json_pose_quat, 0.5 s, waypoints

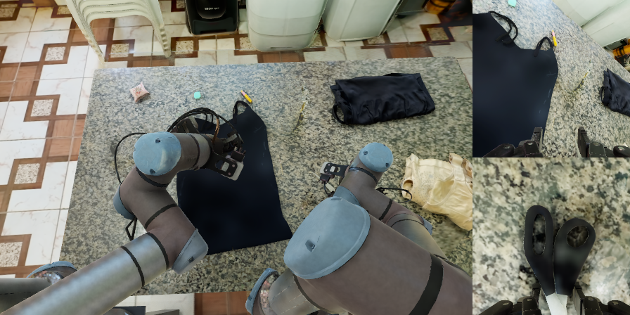R 404 -418 11, 0 0 -100, -50 87 0, 39. L 457 -60 266, 40 -45 -80, 28 -77 57, 44. Camera 99 -66 1000, 41 -1 -91, -2 -100 0
{"right": {"position": [0.404, -0.418, 0.011], "rotation": [0.001, 0.258, -0.966, 0.000], "gripper": 0.039}, "left": {"position": [0.457, -0.060, 0.266], "rotation": [0.274, 0.927, 0.199, 0.159], "gripper": 0.044}}

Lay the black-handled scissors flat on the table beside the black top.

{"right": {"position": [0.403, -0.417, 0.037], "rotation": [0.001, 0.257, -0.966, 0.000], "gripper": 0.000}}
